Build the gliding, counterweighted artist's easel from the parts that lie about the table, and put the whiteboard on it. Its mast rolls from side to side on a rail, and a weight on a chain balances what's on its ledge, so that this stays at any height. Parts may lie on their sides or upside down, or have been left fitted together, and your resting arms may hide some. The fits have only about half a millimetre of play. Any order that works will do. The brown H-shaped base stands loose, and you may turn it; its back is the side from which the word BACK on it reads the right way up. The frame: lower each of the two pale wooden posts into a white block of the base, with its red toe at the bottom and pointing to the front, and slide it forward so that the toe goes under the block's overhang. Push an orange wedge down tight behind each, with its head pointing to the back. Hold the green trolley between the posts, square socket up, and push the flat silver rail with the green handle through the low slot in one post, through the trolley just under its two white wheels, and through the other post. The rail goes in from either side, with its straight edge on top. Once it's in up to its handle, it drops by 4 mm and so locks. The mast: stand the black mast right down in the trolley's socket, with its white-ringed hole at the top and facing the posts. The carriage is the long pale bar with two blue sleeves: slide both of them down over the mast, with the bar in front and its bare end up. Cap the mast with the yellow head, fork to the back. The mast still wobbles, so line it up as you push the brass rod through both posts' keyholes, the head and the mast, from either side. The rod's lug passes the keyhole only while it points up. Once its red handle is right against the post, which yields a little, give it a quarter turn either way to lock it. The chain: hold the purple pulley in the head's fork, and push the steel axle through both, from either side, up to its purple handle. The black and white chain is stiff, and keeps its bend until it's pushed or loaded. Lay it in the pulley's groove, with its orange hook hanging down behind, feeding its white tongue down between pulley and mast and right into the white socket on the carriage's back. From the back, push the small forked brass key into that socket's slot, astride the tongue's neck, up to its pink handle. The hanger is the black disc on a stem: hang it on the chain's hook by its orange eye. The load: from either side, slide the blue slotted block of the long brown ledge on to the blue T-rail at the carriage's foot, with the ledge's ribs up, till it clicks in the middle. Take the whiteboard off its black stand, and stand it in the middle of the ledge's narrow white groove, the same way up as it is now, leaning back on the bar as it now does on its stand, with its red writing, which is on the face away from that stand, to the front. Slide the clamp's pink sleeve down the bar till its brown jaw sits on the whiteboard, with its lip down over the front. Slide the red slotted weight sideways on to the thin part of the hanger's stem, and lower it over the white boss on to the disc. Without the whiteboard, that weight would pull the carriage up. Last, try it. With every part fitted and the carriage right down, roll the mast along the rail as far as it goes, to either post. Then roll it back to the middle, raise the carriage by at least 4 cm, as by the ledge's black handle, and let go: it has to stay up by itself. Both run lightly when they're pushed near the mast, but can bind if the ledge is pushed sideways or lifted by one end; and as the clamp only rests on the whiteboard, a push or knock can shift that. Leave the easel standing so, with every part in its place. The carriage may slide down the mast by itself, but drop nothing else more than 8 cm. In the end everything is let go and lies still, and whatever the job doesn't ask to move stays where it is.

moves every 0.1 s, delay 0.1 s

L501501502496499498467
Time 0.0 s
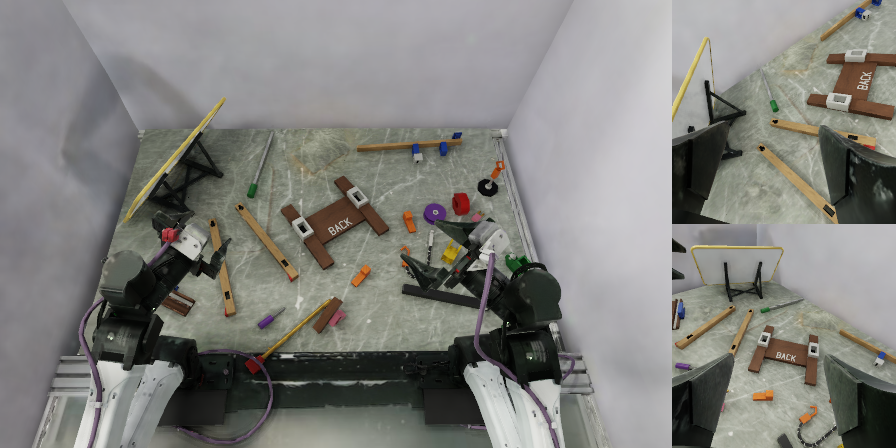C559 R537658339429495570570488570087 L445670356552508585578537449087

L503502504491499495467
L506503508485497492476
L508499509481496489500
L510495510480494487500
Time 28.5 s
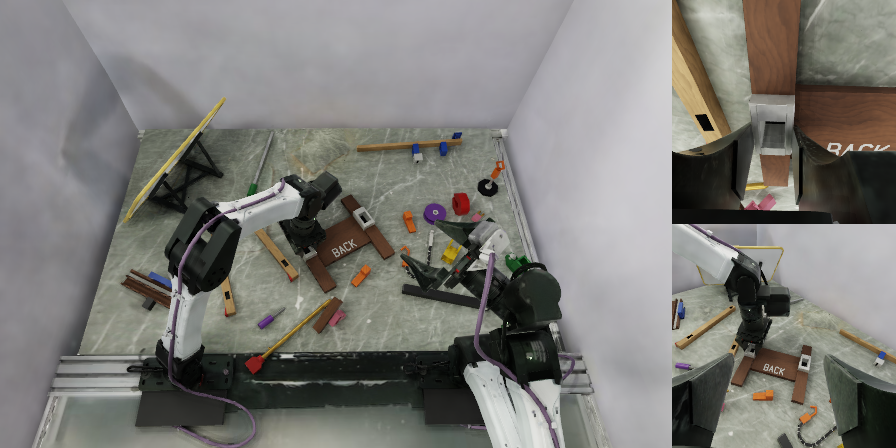C559 R537658339429495570570488570087 L482738377491597522587497549034

L495497523504497501490
L495497521505497501490
L496497518505496500490
L496497518505496500490
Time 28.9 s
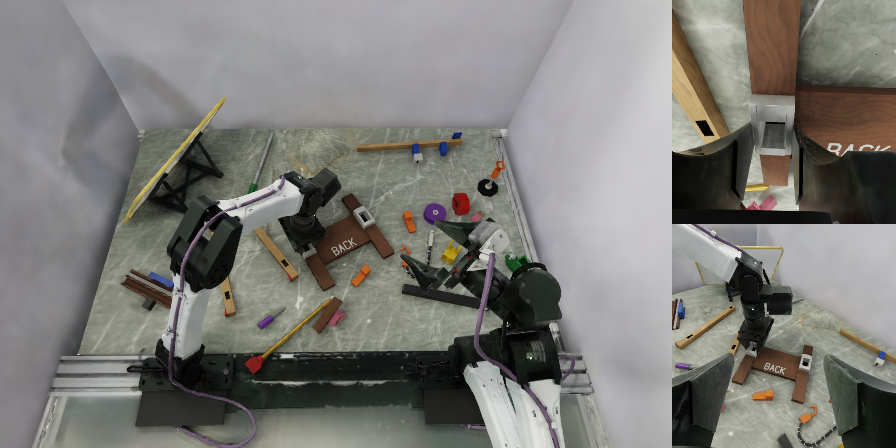C559 R537658339429495570570488570087 L482738379492597521588497548034

L496497518505496500490
L496497518505496500490
L496497518505496500490
L496497517505496500490
L496497517505496500490
L496497515506495500490
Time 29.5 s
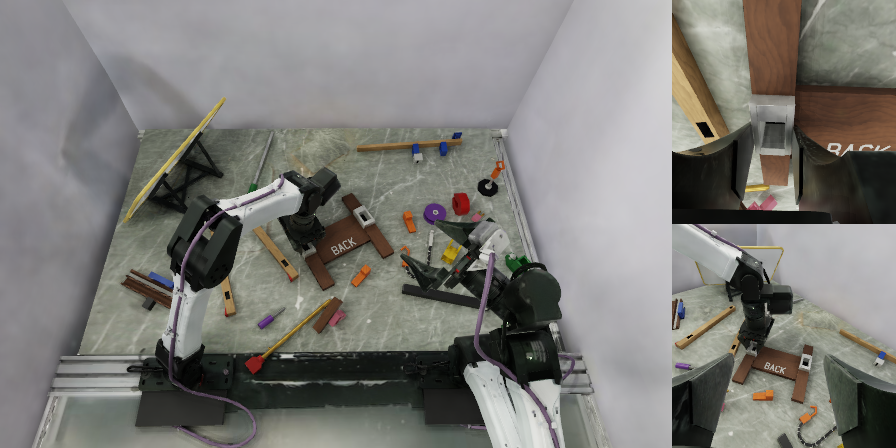C559 R537658339429495570570488570087 L481738379492598521588497547034

L496497518506494501490
L495497521506494501490
L495497523506493501490
L494497525506492500490
L494497526506492500490
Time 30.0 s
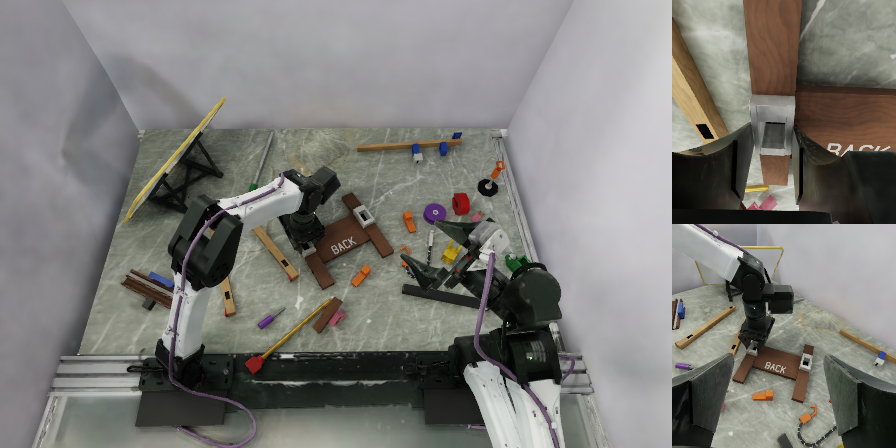C559 R537658339429495570570488570087 L481738380492598520588498547034

L494497525506492500490
L494497523506492501490
L495497521507492501490
L495497520507492501490
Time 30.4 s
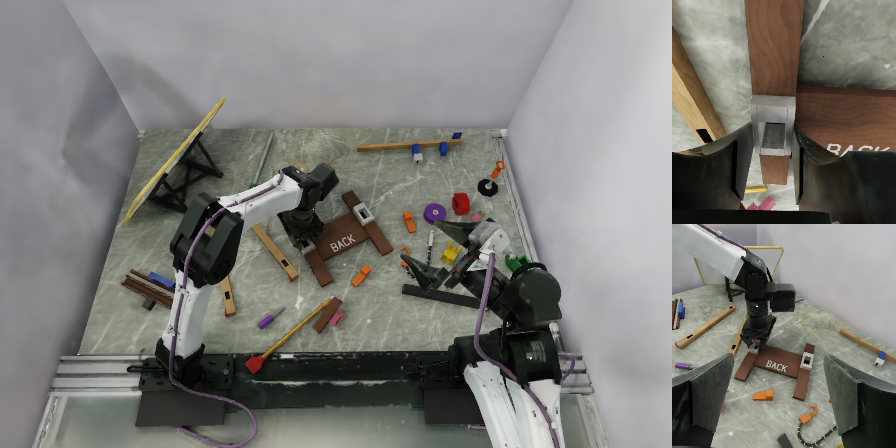C559 R537658339429495570570488570087 L481738382492598519588498548035

L495497519507492501490
L495497519507492501490
L495497519507492501490
L495497519507492501490
L495497519507492501490
L496498515506494501490
L497498512505495500490
L498499509503496500490
L498499509503496500490
L498499506502497500490
L499500503501499500490
L500500501500500500490
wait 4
L500500501500499500520
L500500501500499500520
L500500501500499500519
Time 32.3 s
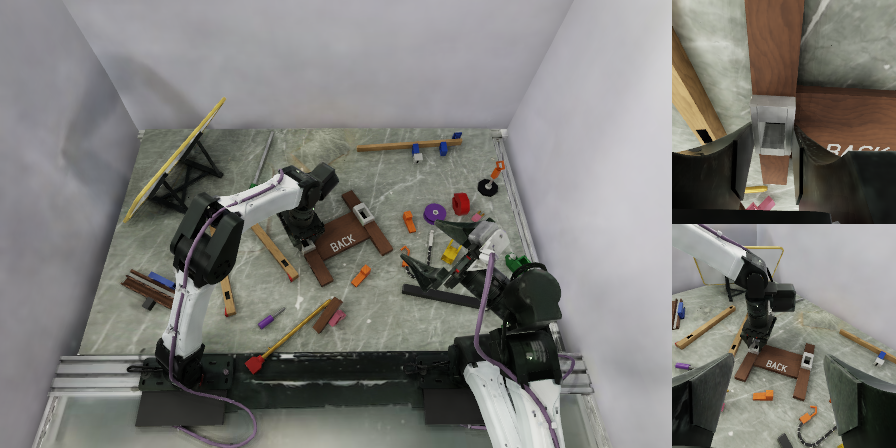C559 R537658339429495570570488570087 L480738382491598519588499548051

L502498499
L504498498
L505498498
L505498498
L505499498
L504498497
L504498497
L505499497
L505499497
L504499497
L504498497
L504498497
L505498497
L505498497
L504498497
L504498497
L504498497
L505499497
L505499497
L504499498
L503498498
L503498498
L503499498
L503498498
L503499498
L503498499
L503498498
L503498498
L503499498
L504486496
L506474494
L498460493496500498500
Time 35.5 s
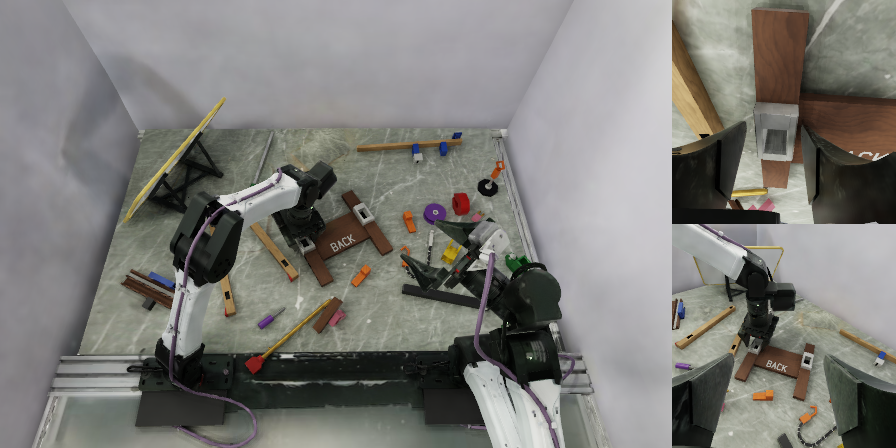C559 R537658339429495570570488570087 L480737383491598520587498549053

L489451491492499497500
L473460490485497494500
L461470491480496491500
L466479490482497491500
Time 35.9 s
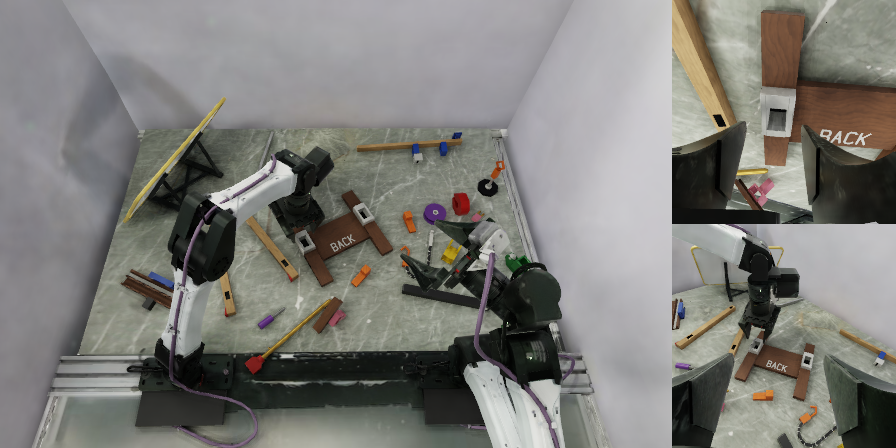C559 R537658339429495570570488570087 L475729385493599512585500553053

L469483490482499488486
L477485489483500485486
L486486488486502486490
L485491490487500485500
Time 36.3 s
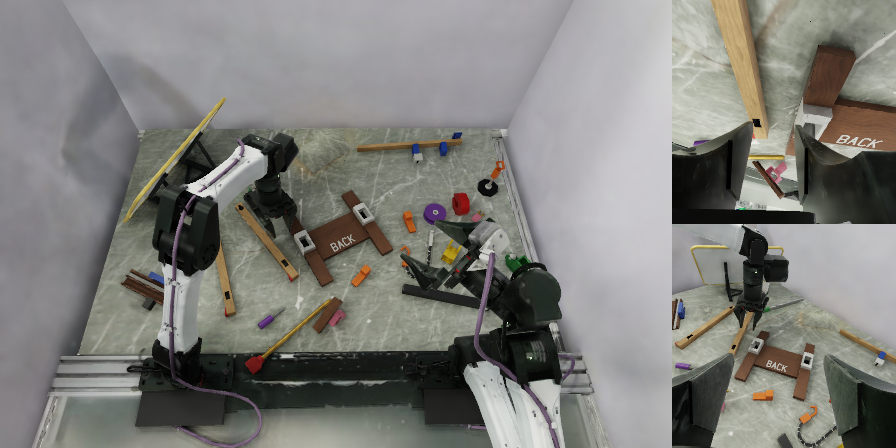C559 R537658339429495570570488570087 L463728385502600497581500558040

L487494490488500486500
L490497490488500486500
L494498487489501488500
L499503486490501490500
